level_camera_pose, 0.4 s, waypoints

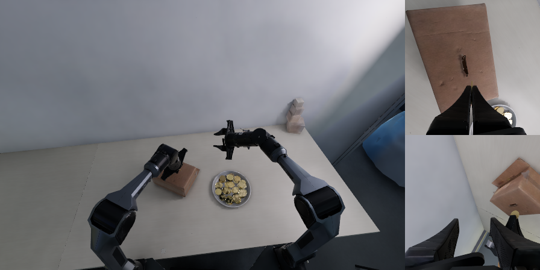R 49 633 499, -68 58 44, -6 55 -83, 45. L -140 747 429, 1 96 29, 58 -24 78, 1. Camera 915, -2 77 64, 100 3 0
R512658375432558544494555417045 L465687357501596529558476578001

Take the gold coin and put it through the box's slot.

R513659375433559546494556418046 L460687360484595527541481589000
